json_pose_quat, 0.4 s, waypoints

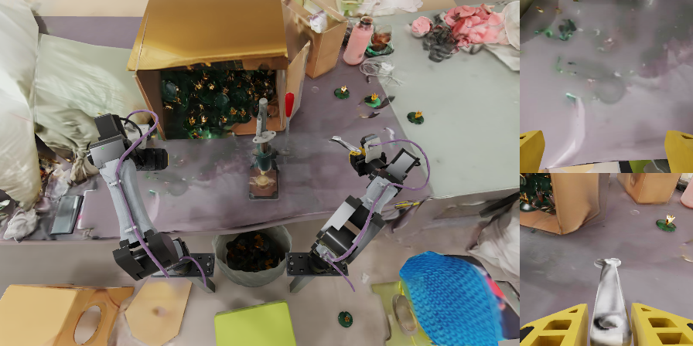R 336 -370 211, 87 29 -39, 36 -92 13, 24. L 262 308 280, 49 -2 -87, 0 -100 2, 75. Camera -192 -19 1002, 49 -2 -87, -1 -100 1
{"right": {"position": [0.336, -0.370, 0.211], "rotation": [0.049, -0.812, -0.189, -0.550], "gripper": 0.024}, "left": {"position": [0.262, 0.308, 0.280], "rotation": [0.009, 0.968, 0.003, 0.252], "gripper": 0.075}}

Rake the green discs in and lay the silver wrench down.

{"right": {"position": [0.389, -0.409, 0.193], "rotation": [0.037, -0.801, -0.072, -0.593], "gripper": 0.000}, "left": {"position": [0.269, 0.312, 0.285], "rotation": [-0.001, 0.963, 0.004, 0.270]}}
